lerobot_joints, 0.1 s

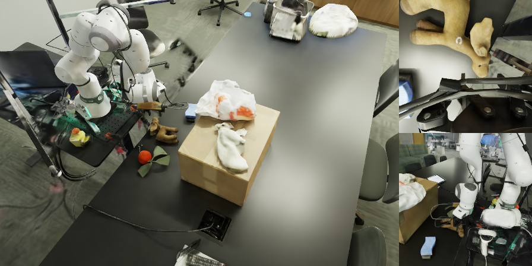R joints 8 32 11 -149 -107 175 9, 250 192 81, 1 3 -100, -91 -42 -2, 64. Camera 1049 -654 1341, -31 53 -79, 86 50 0
{"j1.pos": 8.1, "j2.pos": 31.6, "j3.pos": 11.0, "j4.pos": -148.8, "j5.pos": -106.9, "j6.pos": 174.6, "j7.pos": 9.1, "grip.pos": 73}

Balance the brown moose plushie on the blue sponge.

{"j1.pos": 9.2, "j2.pos": 24.7, "j3.pos": 11.3, "j4.pos": -154.1, "j5.pos": -80.5, "j6.pos": 174.9, "j7.pos": -14.1, "grip.pos": 57}
